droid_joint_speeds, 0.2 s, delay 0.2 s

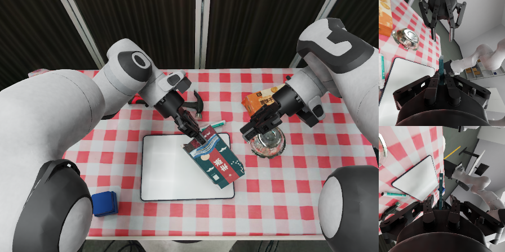R joints -1 26 -12 -108 44 79 44, 470 -172 204, -48 75 -45, -64 6 77, 46. L joints -8 31 -4 -103 -49 90 37, 462 -46 180, -61 -66 -45, -64 7 77, 7. Camera 194 -18 897, 39 1 -92, -1 -100 -1

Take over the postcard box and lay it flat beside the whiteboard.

[0.00, 0.00, 0.00, 0.00, 0.00, 0.00, 0.00, 0.46, 0.01, 0.00, 0.00, 0.00, 0.00, 0.00, 0.00, 1.00]
